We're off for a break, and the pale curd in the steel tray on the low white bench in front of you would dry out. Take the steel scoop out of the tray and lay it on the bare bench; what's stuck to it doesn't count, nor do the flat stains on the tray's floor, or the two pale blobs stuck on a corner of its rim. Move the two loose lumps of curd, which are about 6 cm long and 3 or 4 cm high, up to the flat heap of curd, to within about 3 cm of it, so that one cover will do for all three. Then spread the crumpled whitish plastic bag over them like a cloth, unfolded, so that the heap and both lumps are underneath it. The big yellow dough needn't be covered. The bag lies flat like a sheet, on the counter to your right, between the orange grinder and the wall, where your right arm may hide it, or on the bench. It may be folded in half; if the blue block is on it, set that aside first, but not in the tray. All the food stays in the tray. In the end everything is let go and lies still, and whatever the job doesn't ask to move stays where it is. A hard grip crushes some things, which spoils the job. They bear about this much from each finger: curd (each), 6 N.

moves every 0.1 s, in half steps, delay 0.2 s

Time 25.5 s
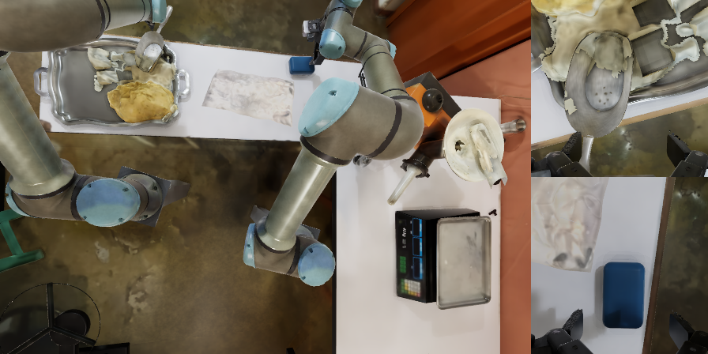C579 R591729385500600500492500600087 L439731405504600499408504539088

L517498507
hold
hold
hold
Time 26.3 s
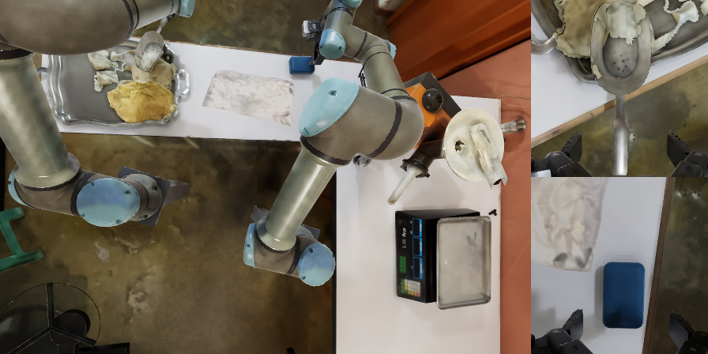C579 R591729385500600500492500600087 L446730409500600500411500546080

L504534498500500500484
L503536496500500500485
L501536497500500500484
L501536497500500500486
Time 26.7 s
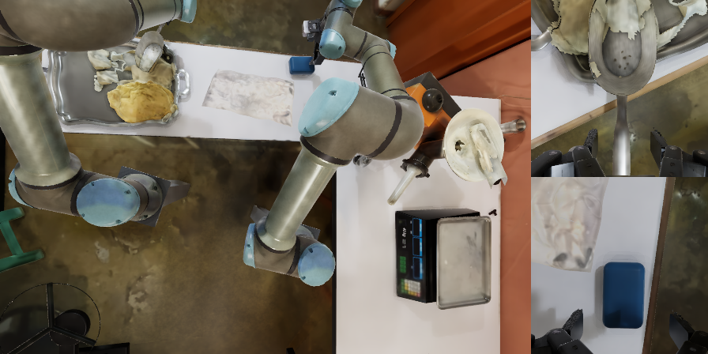C579 R591729385500600500492500600087 L447736409500600500411500546056

L501536497498500501486
L501530497
L500520500500500500494
L501510502502500499494
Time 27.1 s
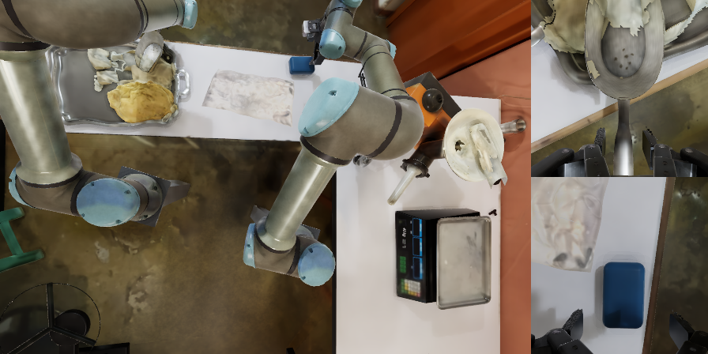C579 R591729385500600500492500600087 L447743408500600499411500546042

L500506500500500500478
L499506498497498499483
L499504498497498499484
hold
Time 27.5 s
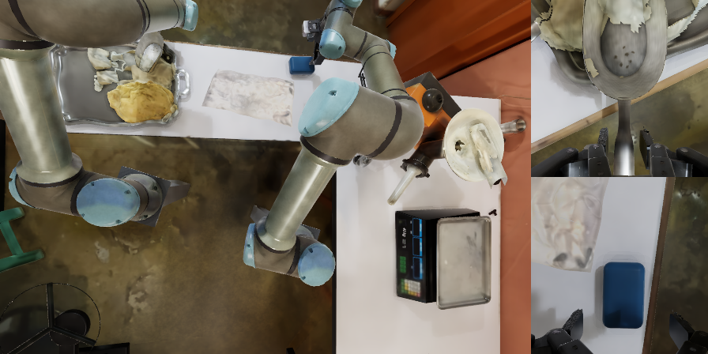C579 R591729385500600500492500600087 L447744408500600500411500546029

hold
hold
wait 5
L500500500500500500490
L500500500500500500490
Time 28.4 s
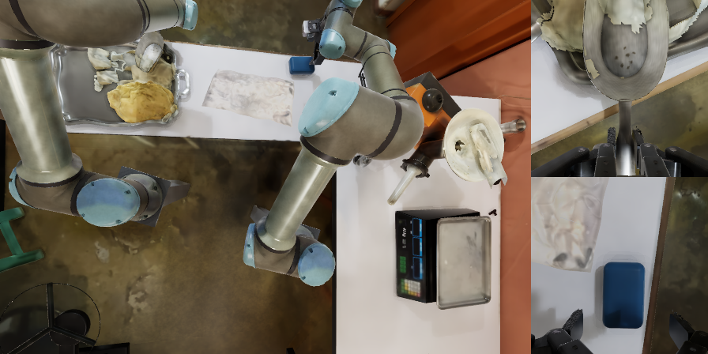C579 R591729385500600500492500600087 L447744408500600499411501545020

L500500500500500500490
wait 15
L500488500
L500476500
L500464500
L501462502
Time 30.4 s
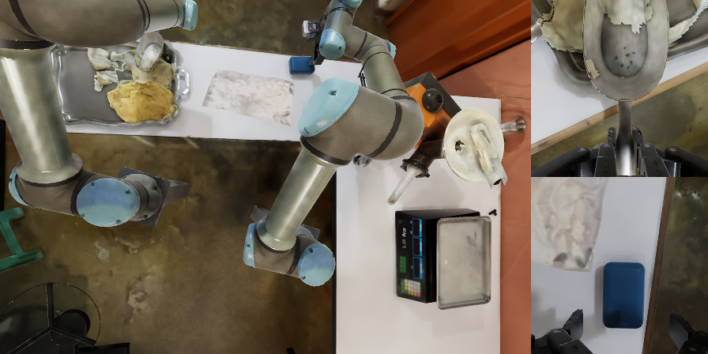C579 R591729385500600500492500600087 L447743408500600499411501545019

L501462502
L500464500
L500462500
L501464502
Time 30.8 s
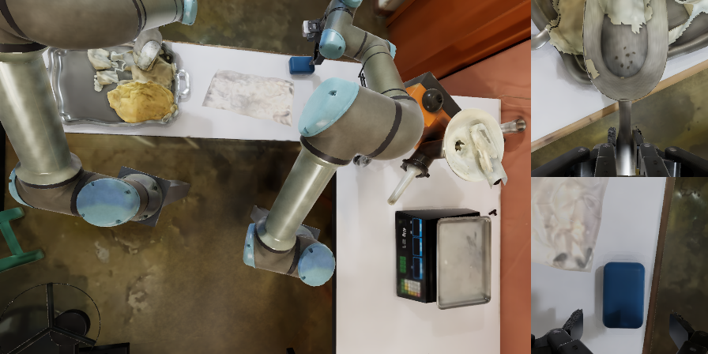C579 R591729385500600500492500600087 L447738408500600499411501545019

L500464500
L501464502
L501460502
L501462502
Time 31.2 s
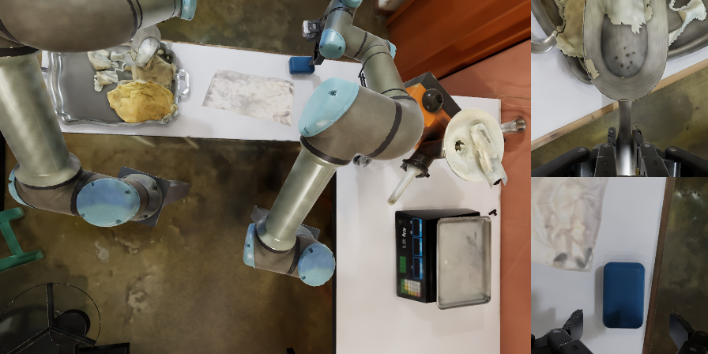C579 R591729385500600500492500600087 L447732408500600499411501545019

L501462502
L501462502
L502460504
L502462504
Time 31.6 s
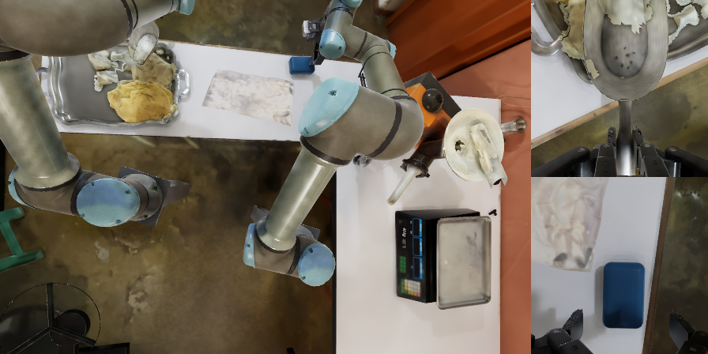C579 R591729385500600500492500600087 L447726408500600499411501545019

L502474504
L501486502
L501494502
L501494502
